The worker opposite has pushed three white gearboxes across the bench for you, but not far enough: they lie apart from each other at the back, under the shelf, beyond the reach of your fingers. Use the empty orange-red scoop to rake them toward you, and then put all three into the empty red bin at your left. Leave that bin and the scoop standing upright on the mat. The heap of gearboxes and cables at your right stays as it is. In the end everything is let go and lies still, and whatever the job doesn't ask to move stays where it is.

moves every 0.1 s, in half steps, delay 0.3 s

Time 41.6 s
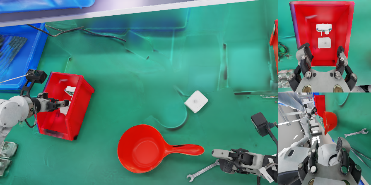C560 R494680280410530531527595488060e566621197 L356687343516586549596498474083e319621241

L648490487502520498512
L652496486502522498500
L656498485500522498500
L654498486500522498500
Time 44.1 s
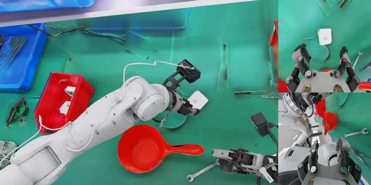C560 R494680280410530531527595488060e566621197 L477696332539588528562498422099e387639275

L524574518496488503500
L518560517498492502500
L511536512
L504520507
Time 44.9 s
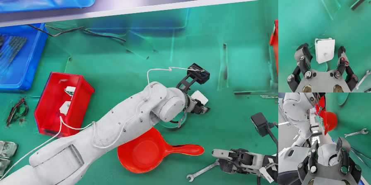C560 R494680280410530531527595488060e566621197 L484714338535588531569497428084e401637273

L498502500500500500460
L498502500500500500460
hold
hold
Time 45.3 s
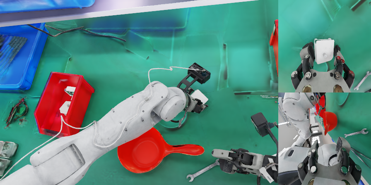C560 R494680280410530531527595488060e566621197 L485714338535588531569498428062e402637273

hold
L496492499
L492482500
L472456502502498500490
L455438501502496500490
L427438504504492497490
L409444502504490497490
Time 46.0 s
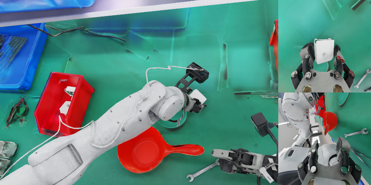C560 R494680280410530531527595488060e566621197 L482711338535588531570498428062e398638273

L380454501502486498490
L370454501504484497490
L368456502504484497490
L375458498504486497490
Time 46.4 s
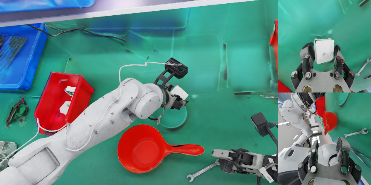C560 R494680280410530531527595488060e566621197 L466700338533588534574498433061e381641273

L376458500504486497490
L374460501502484498490
L368458502502484498490
L364458501504484497490
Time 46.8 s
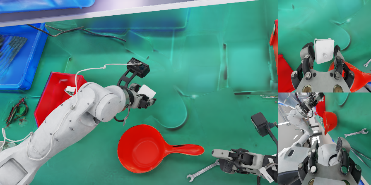C560 R494680280410530531527595488060e566621197 L439692339530587540581499442061e358640268

L364460503504484499490
L369464499502484500490
L365470500500480500490
L358478502498476500490
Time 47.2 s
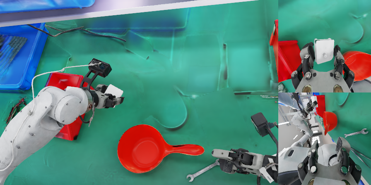C560 R494680280410530531527595488060e566621197 L412684339527585544587498452061e339635259

L358488502496474503490
L364496501495476503490
L372500501495476503490e468466460
L374502503495476503490e475470464
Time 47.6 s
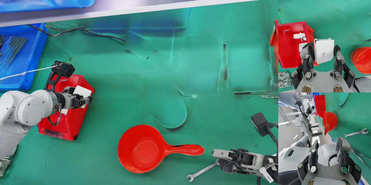C560 R494680280410530531527595488060e566621197 L385679340520586547594497465061e324625249

L414502499494482501490
L443500499496488503490
L479500498
L492500500
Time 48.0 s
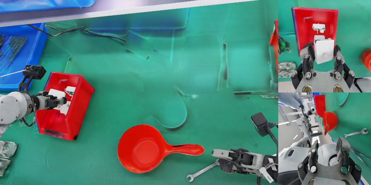C560 R494680280410530531527595488060e566621197 L360679340511588547598498480061e318618242

hold
hold
L498512492500502500490
L495522487498504500490
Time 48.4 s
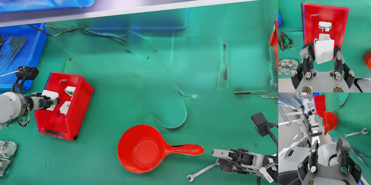C560 R494680280410530531527595488060e566621197 L355679340509588546599498484061e317616240

L489552465494510501490
L480572453492514502490
L480586451490512502490
L482582461492508502490
L491578475492506502490
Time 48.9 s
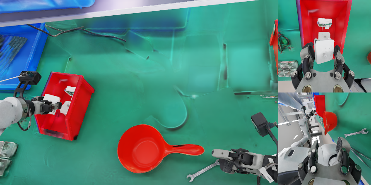C560 R494680280410530531527595488060e566621197 L354685336511589545598498479061e316616238

L495576485492504502490
L502562498
L500554500
L500532502
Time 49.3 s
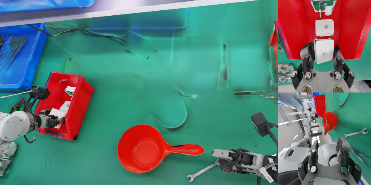C560 R494680280410530531527595488060e566621197 L351701329513591539596498473061e317618235

L502516500
L503506504500502500514
L502506502498502500514
L500502502500500500512
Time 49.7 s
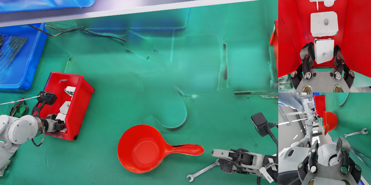C560 R494680280410530531527595488060e566621197 L351710329513592538596498473061e319623236

hold
hold
hold
hold
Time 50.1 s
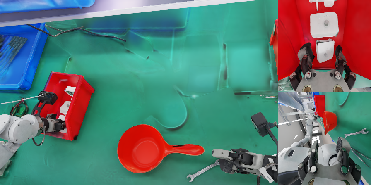C560 R494680280410530531527595488060e566621197 L351711329513592537596498472073e320624236

L502488500
L502478500
L501446504502498500500
L501420506504496499500
L506402519508496498500
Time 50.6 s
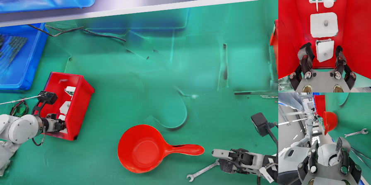C560 R494680280410530531527595488060e566621197 L351709329513592538596498472073e319623236

L511400522508498498500
L514394528508498498500
L513392532508498498500
L512418528508498498540
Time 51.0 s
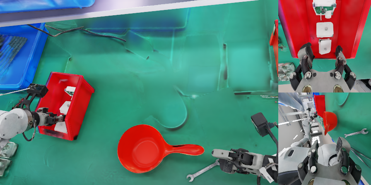C560 R494680280410530531527595488060e566621197 L352694331513591541597498475073e316616236

L508446521506498501540
L505476507502500500535
L503488504502500500516
L500498500500500500506
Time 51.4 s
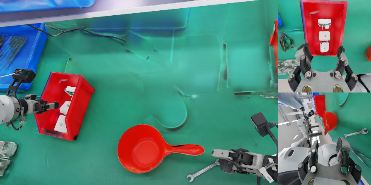C560 R494680280410530531527595488060e566621197 L354676336512588545597498477094e314611238

hold
hold
hold
hold
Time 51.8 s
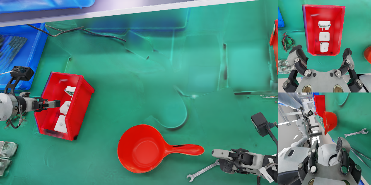C560 R494680280410530531527595488060e566621197 L354674337512588546597498477119e314610238

hold
hold
hold
hold
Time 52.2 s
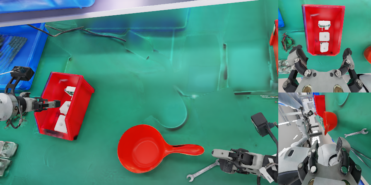C560 R494680280410530531527595488060e566621197 L354674337512588546597498477119e314610238

hold
hold
hold
hold
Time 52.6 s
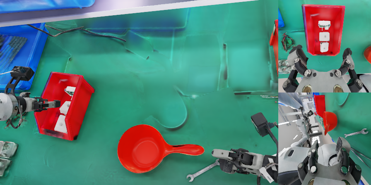C560 R494680280410530531527595488060e566621197 L354674337512588546597498477119e314610238

hold
hold
hold
hold
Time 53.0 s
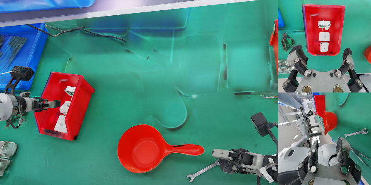C560 R494680280410530531527595488060e566621197 L354674337512588545597498477119e314610238

done
